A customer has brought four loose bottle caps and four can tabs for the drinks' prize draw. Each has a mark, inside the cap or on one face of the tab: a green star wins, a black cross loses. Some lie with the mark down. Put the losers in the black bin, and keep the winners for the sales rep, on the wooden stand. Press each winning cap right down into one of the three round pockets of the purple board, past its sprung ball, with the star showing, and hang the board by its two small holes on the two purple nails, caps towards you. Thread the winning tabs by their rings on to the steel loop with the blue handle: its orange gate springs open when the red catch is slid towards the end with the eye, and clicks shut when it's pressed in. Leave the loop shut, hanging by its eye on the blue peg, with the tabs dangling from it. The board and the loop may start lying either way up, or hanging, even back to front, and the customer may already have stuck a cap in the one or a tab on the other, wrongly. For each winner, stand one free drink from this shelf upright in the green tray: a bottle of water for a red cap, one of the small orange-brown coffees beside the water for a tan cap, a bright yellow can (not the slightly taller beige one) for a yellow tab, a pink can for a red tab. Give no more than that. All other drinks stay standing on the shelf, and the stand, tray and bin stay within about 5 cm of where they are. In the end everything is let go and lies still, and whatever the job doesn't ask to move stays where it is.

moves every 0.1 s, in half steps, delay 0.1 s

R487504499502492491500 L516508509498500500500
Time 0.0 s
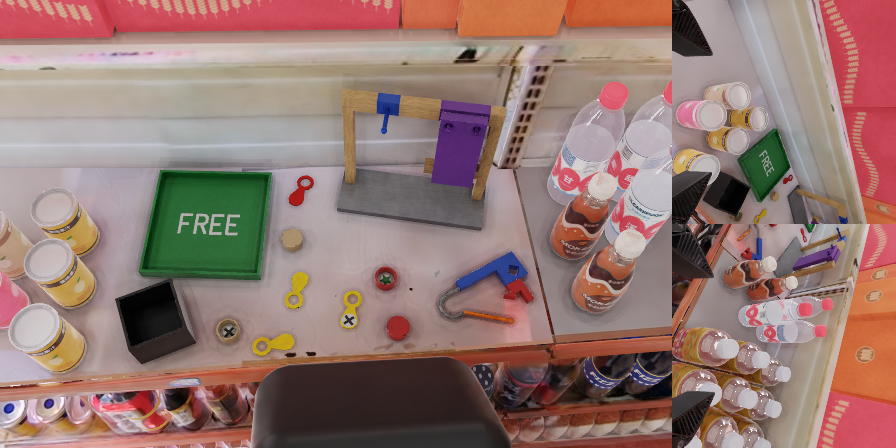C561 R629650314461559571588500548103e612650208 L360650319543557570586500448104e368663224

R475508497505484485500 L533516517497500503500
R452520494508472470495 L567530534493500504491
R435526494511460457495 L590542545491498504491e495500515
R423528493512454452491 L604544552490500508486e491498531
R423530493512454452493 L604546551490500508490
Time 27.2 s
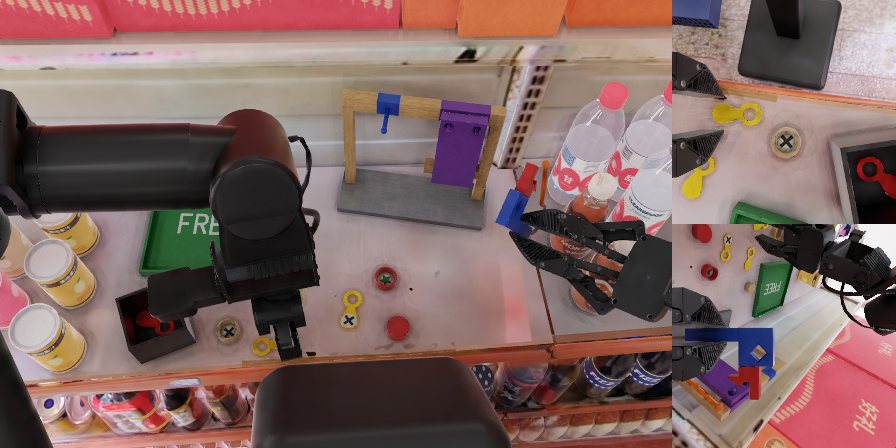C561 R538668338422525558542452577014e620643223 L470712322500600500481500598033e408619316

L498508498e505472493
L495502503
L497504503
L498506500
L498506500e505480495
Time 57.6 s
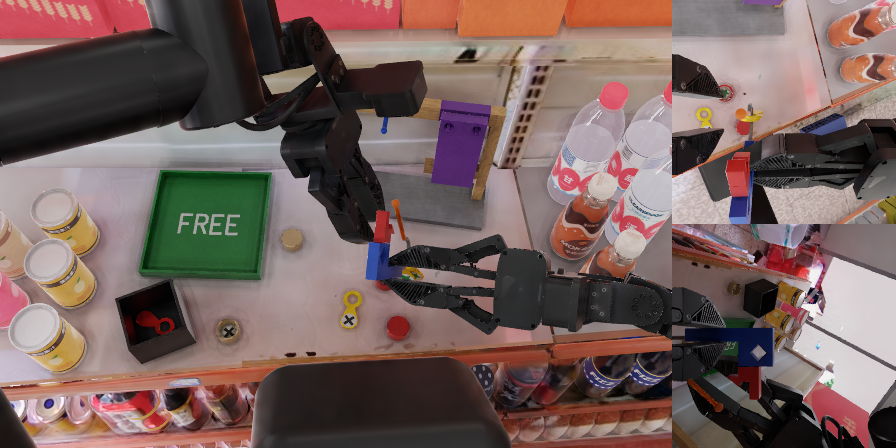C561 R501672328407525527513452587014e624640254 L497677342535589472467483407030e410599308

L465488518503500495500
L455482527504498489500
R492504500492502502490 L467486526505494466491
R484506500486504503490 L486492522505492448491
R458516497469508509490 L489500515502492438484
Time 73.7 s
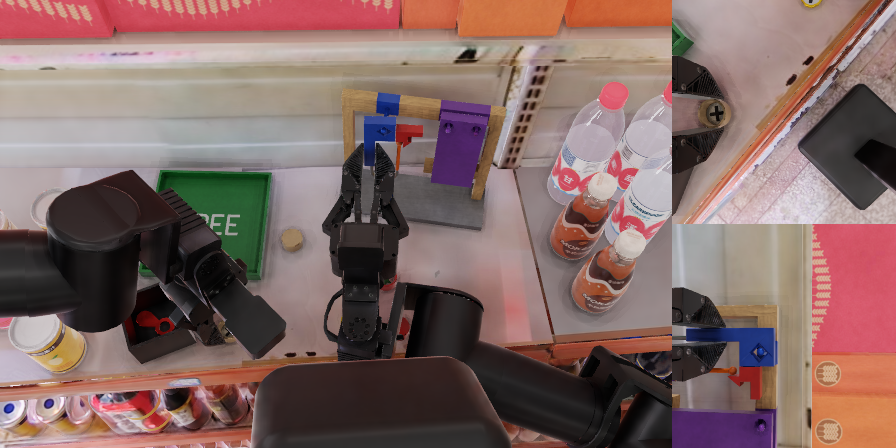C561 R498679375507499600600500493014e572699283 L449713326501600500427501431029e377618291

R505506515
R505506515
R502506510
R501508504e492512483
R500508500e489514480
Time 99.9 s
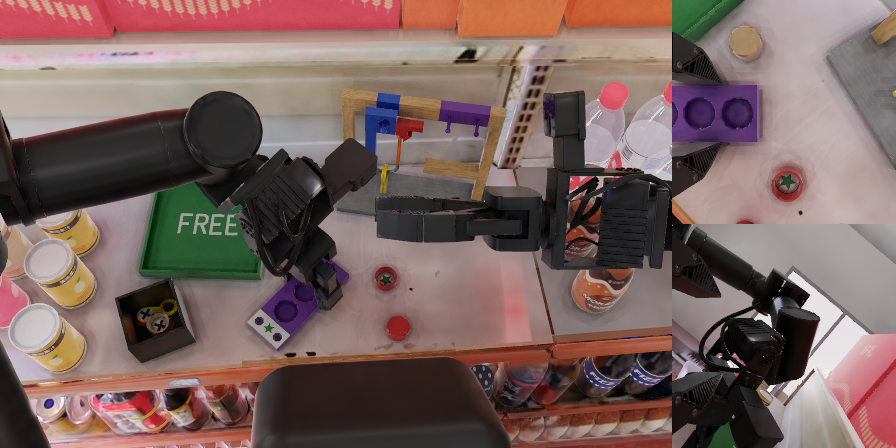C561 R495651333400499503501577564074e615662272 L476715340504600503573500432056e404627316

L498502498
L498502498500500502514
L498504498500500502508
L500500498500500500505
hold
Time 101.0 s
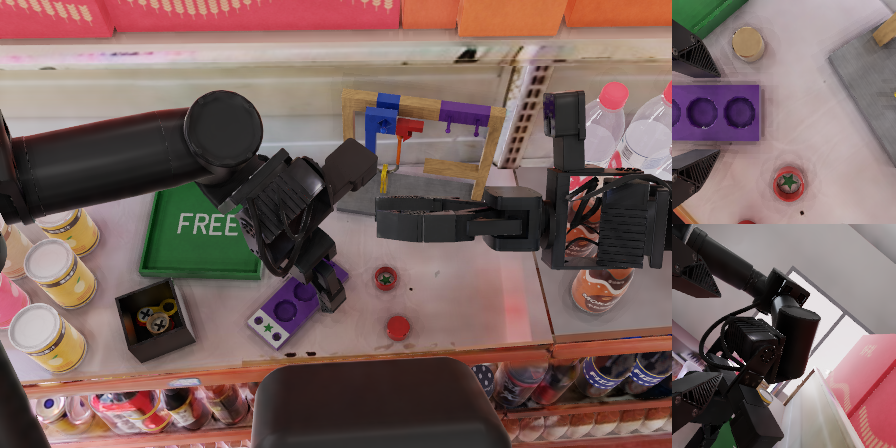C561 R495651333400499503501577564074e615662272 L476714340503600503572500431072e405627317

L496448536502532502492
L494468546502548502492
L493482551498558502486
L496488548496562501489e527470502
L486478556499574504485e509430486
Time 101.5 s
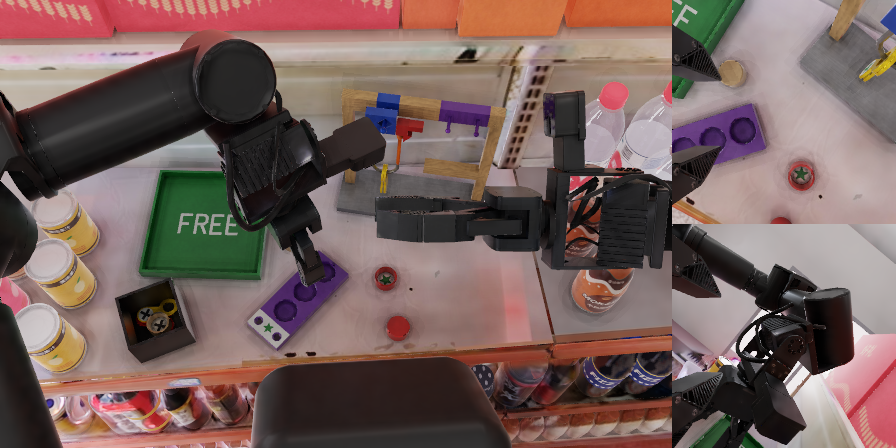C561 R495651333400499503501577564074e615662272 L473706348503600502546500411063e411624318

L479468570499588506489e498408472
L474462567500586508490e497408470
L469456552497586513495e495418470
L465460528495570515500e497436476
L465470508496548517500e498456482
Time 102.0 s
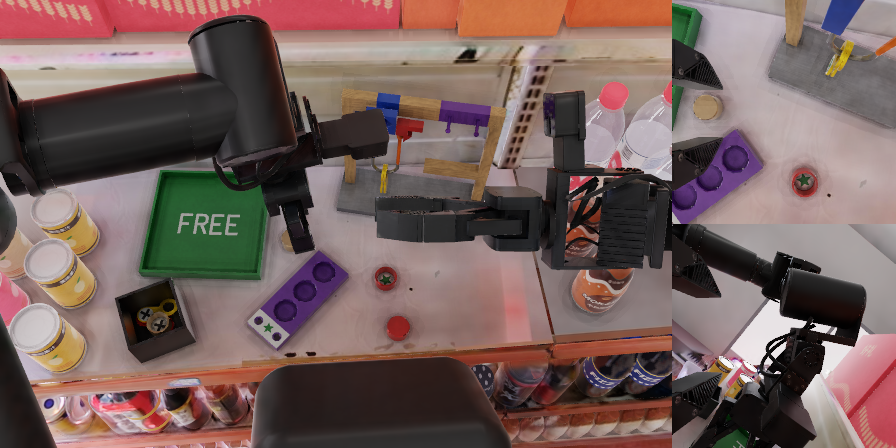C561 R495651333400499503501577564074e615662272 L474705359506600502513501401048e412615316

L473482500499522513500e500476490
L494494501
hold
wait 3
L498512500
L498524502
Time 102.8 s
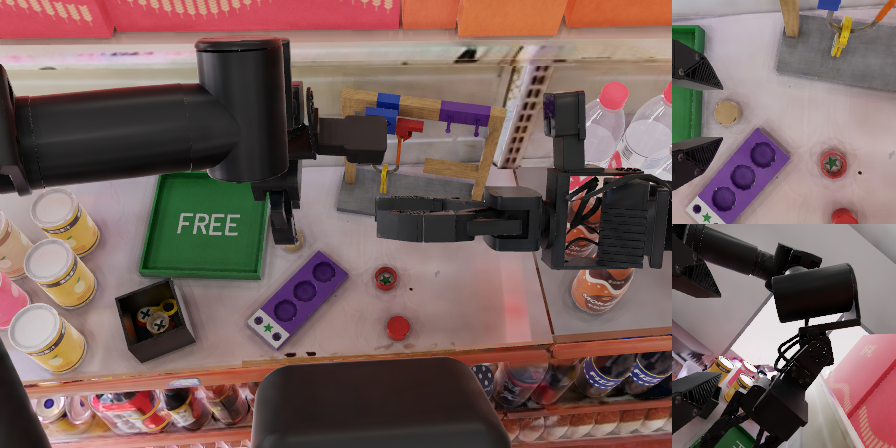C561 R495651333400499503501577564074e615662272 L470703359500600501498501400048e412611315

L500542498
L500552498
L499542496
L499528496
L500512498498500498470
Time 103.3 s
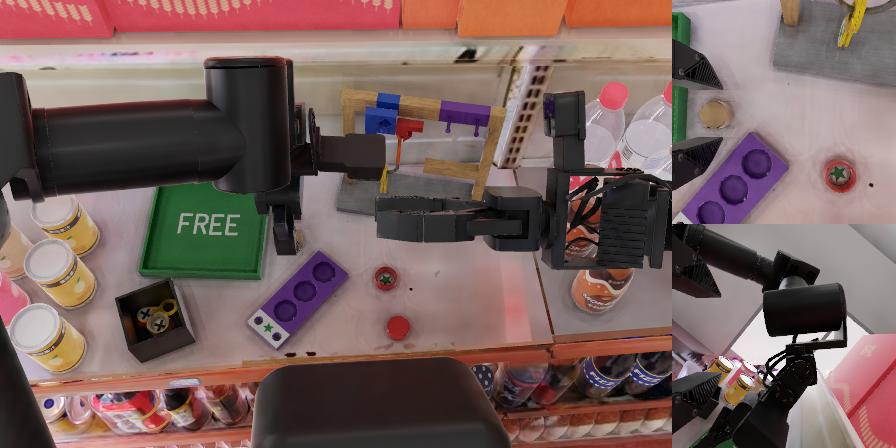C561 R495651333400499503501577564074e615662272 L470711359500600501497501400048e412615316

L500506498498500498470
L498502500500500500478
L498502500500498500489
L498502500500498500489
L498502498500500500489
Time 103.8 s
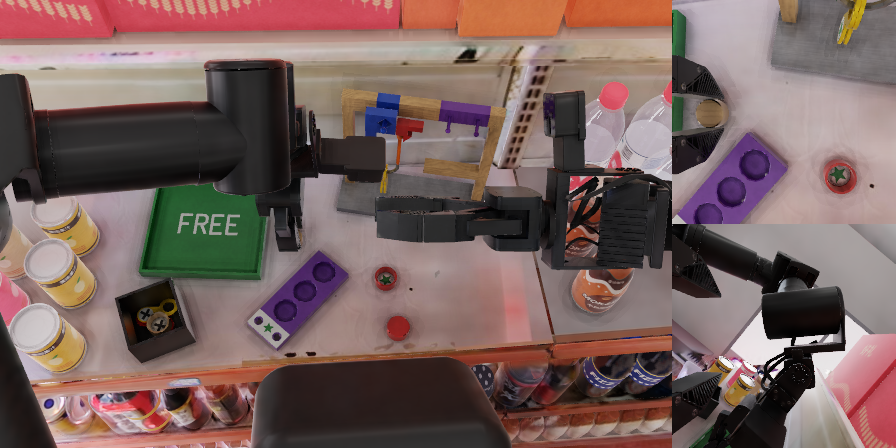C561 R495651333400499503501577564074e615661272 L470712359500600500497500400029e412616317

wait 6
R498504498494504491500 L500490498
R495508497490508484500 L500478498
R492514492481516471496 L501452494497502488490
R489524488472522459500 L503434487495506479490
R486524485472522457492 L503426479493508461490
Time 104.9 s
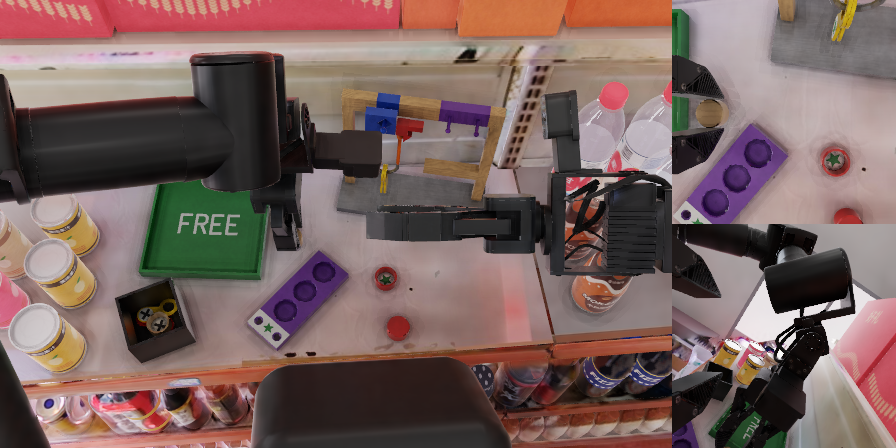C561 R494655333402518512521582552073e617657272 L470707357505600498495498400029e407614314

R484522485473522461494 L507426466490514447490
R483520481474520477491 L498428462487512441490
R482518482478520493494 L499430461486512440490
R486522483481518506492 L499432459484514438490
R486522483484514518495 L498434455482514438490
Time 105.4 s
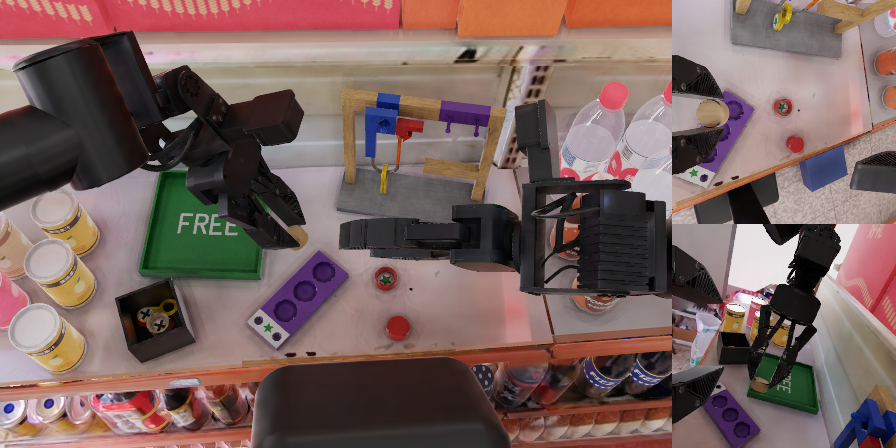C561 R491660330412542524547585525062e618653272 L473688346550585482477493403029e383620299

R489526486489514531493 L497436460483512440490
R489526486491516541495 L499438459484514440490
R492534481489514550493 L499440461485514442490
R489534480490514558495 L499444461483512442490
R490540482490514558493 L498460472486508458490
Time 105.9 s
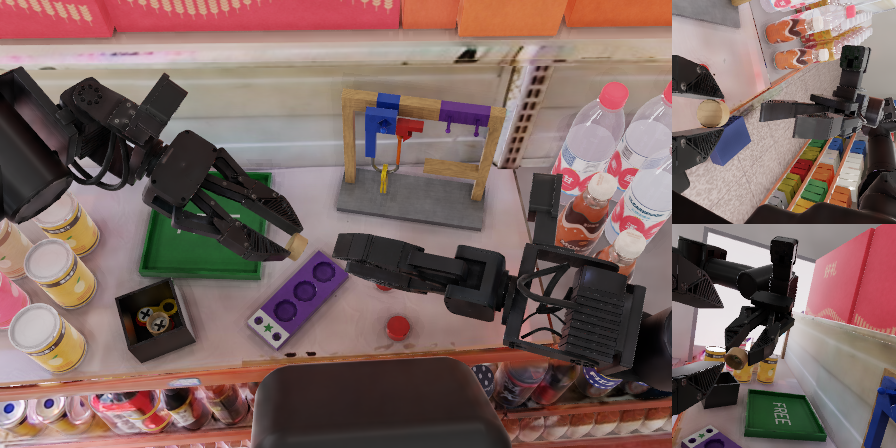C561 R488662328406508534514598516053e621653260 L475669334582542462459498409029e372633289

R487534480490514558495 L496480482490506476490
R491530488489510543495e477566497 L499488494495504489490
R492524492492506528500e482542504
R496510499499502513500
R498504498
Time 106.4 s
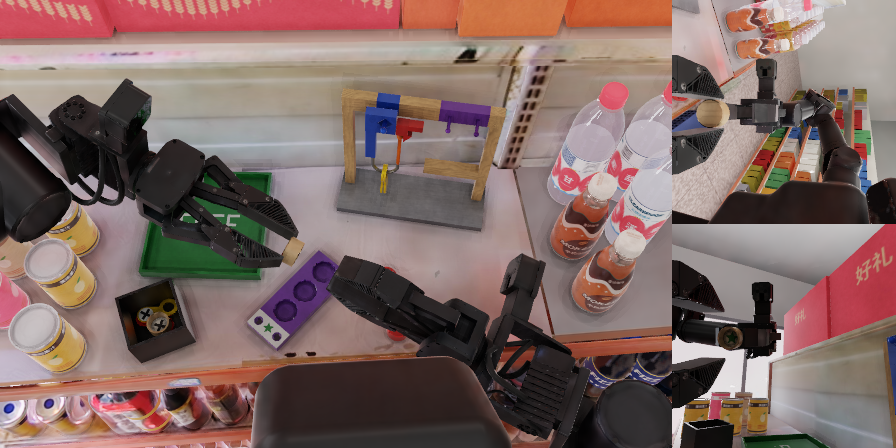C561 R486668325413474543477597512046e617668258 L474665330586526457455500411029e371637288

hold
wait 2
R493498504
R485496507
R471492515
R460488521
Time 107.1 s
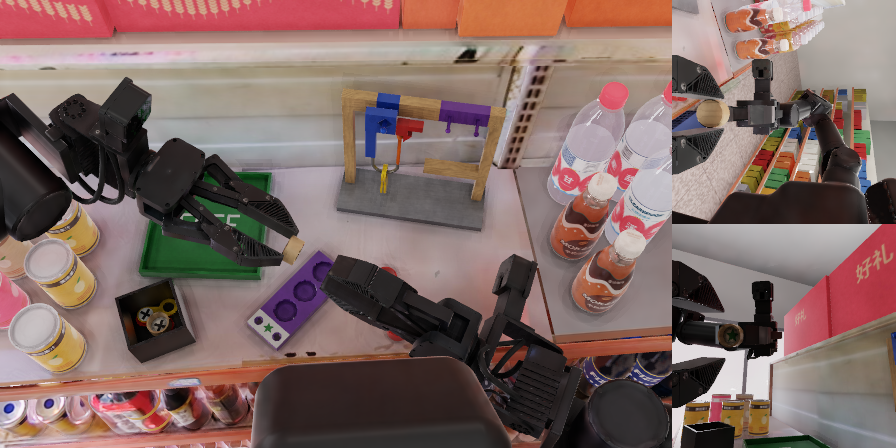C561 R483668326413474543477597511046e615671259 L474665331586526457455500411029e371637288

R461484519
R467486518
R478492513
R487494507
R495498503500502500471
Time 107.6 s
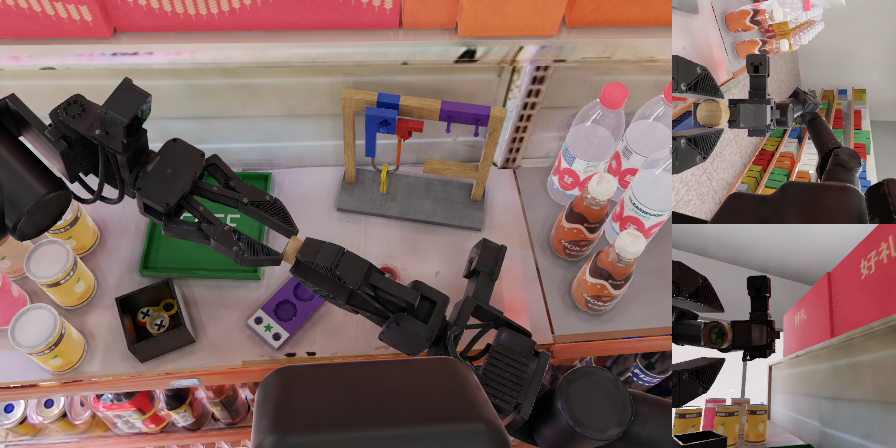C561 R476665330414474543476596511046e609679264 L474665331586526457455500411029e371637288

R498500502500502500471
R498500498500500500479
R498500498500500500489
R498500498500500500489
R500500498500500500489e503494505
Re503494505
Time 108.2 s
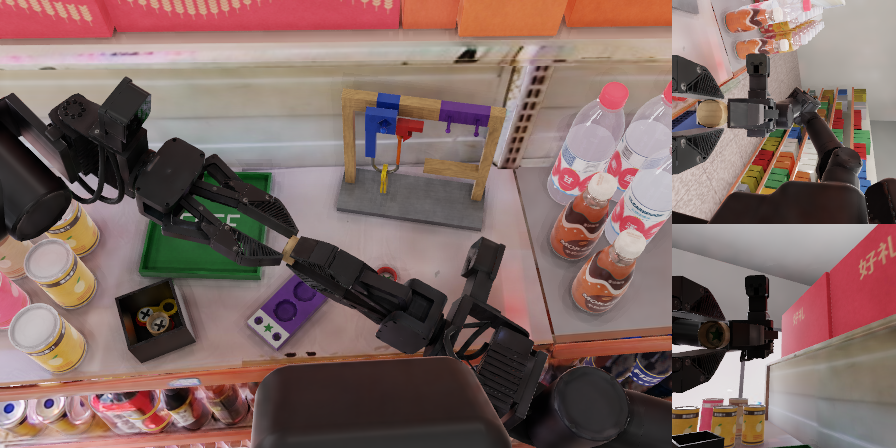C561 R475665331414474544476596512028e608680264 L474665331586526457455500411029e371637288

hold
hold
hold
L500500500500500500505
hold
hold
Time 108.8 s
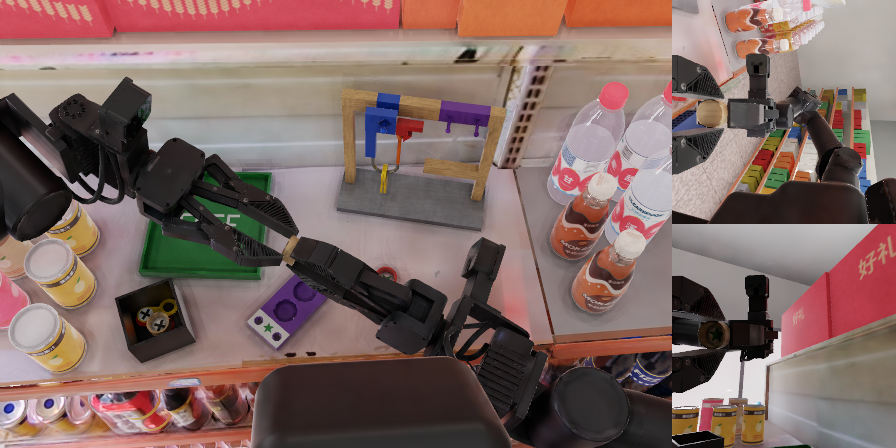C561 R475665331414474544477596512028e609679265 L474665331586526457455500411030e371637288

hold
hold
L500500500500500500514
L500500500500500500510
L500500500500500500507
hold
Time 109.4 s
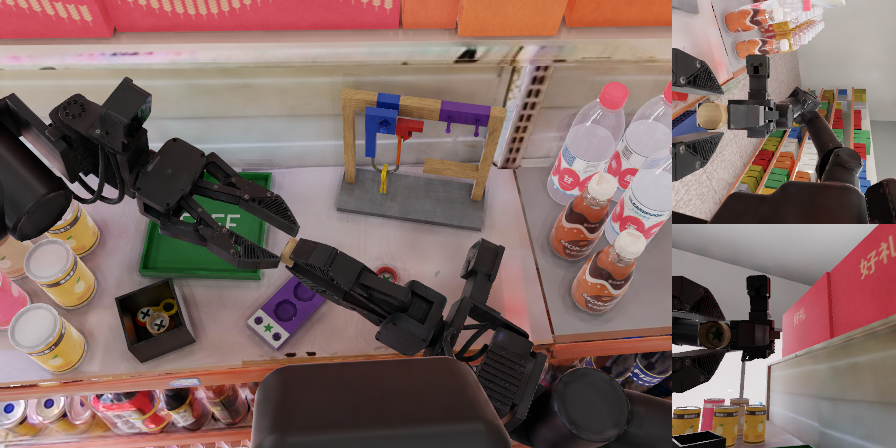C561 R475665330414474543476596512028e609679265 L474665331586526457455500411038e371637288

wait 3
R504502499 L487496507500500500508
R508502498 L472492514500500500508
R509520496495496479490 L440498514510502510509
R508536492489492459490 L412506508519504522506
R502534498490490445490 L393514499528506535510
